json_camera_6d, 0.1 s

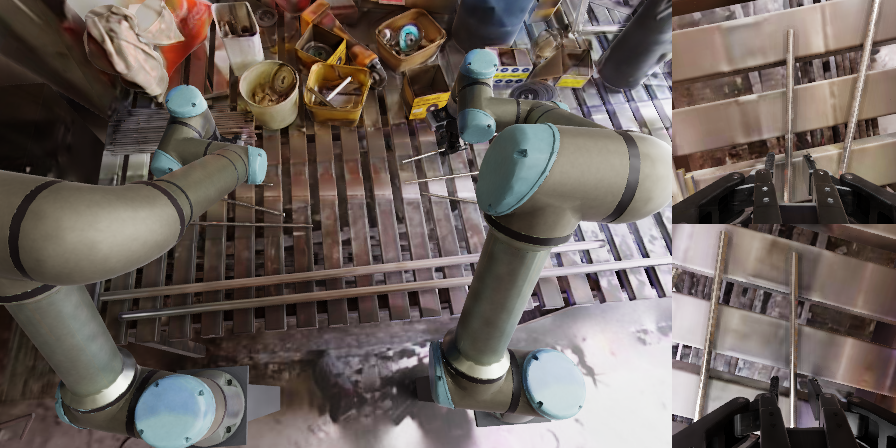R 313 -221 1137, 0 39 92, -33 -87 37, 31. L -311 -132 1093, 0 39 92, -13 91 -38, 30. Camera 976, 0 -39 -92
{"right": {"position": [0.313, -0.221, 1.137], "rotation": [-0.945, 0.301, -0.125, -0.326, -0.869, 0.373], "gripper": 0.031}, "left": {"position": [-0.311, -0.132, 1.093], "rotation": [0.992, 0.117, -0.048, -0.127, 0.914, -0.385], "gripper": 0.030}}

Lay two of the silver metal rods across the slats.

{"right": {"position": [0.313, -0.219, 1.140], "rotation": [-0.945, 0.301, -0.126, -0.327, -0.869, 0.372], "gripper": 0.027}, "left": {"position": [-0.310, -0.129, 1.096], "rotation": [0.992, 0.119, -0.049, -0.129, 0.914, -0.384], "gripper": 0.027}}
